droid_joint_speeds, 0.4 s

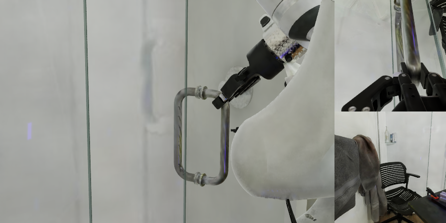R joints -50 -20 -17 -144 51 132 -99, 400 299 451, 0 71 -70, -100 3 4, 21. Camera -625 -90 652, 87 44 -20, 45 -89 0

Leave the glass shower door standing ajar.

[-0.03, -0.01, -0.05, 0.01, -0.05, -0.09, -0.05, 1.00]
